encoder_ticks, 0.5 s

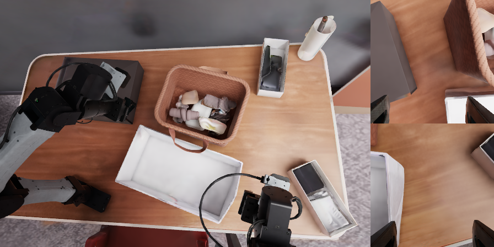R joints 13 60 60 -64 4 7, 235 -268 196, 43 3 -90, 9 -100 0, 69. L joints -22 88 95 -70 -10 -13, 343 206 262, 47 0 -88, -10 -99 -5, 69. Camera 214 -144 868, 20 22 -95, 38 -91 -13
2192,2735,2731,1315,2089,2124,69,1803,3053,3123,1257,1937,1905,69

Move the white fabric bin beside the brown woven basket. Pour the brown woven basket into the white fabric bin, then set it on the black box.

2340,2650,2561,1467,2142,2249,69,1690,3145,3113,1373,1804,1747,68
